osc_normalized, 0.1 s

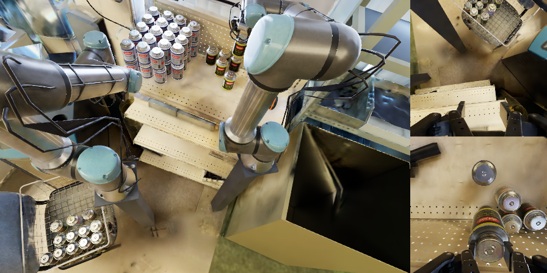R 533 -345 238, 23 -16 -96, 58 82 0, 43. L 378 272 65, 0 0 -100, 65 76 0, 57. Camera -298 107 876, 45 -20 -87, -22 -97 11

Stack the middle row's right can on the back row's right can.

[0.001, -0.001, -0.002, 0.000, 0.000, 0.000, 0.54, 0.000, 0.000, 0.000, 0.000, 0.000, 0.000, -0.29]
